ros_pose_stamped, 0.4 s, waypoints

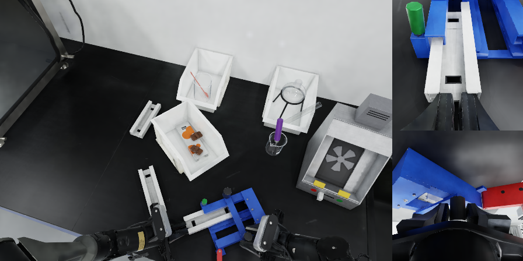R 336 -102 67, 8 71 -70, -99 11 0, 22. L 315 73 21, 52 -68 -52, -80 -60 -1, 3. Camera 171 -8 790, 51 16 -84, 30 -95 1
right_pose: {position: {x: 0.3357, y: -0.1021, z: 0.0669}, orientation: {x: -0.617, y: 0.685, z: 0.258, w: 0.289}}
right_gripper: {position: 0.0221}
left_pose: {position: {x: 0.3149, y: 0.0733, z: 0.0213}, orientation: {x: 0.778, y: -0.391, z: 0.442, w: 0.215}}
left_gripper: {position: 0.0027}

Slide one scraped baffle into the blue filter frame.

right_pose: {position: {x: 0.3346, y: -0.1027, z: 0.0649}, orientation: {x: -0.620, y: 0.684, z: 0.257, w: 0.285}}
right_gripper: {position: 0.0000}
left_pose: {position: {x: 0.3490, y: 0.0367, z: 0.0313}, orientation: {x: 0.780, y: -0.382, z: 0.447, w: 0.213}}
left_gripper: {position: 0.0025}
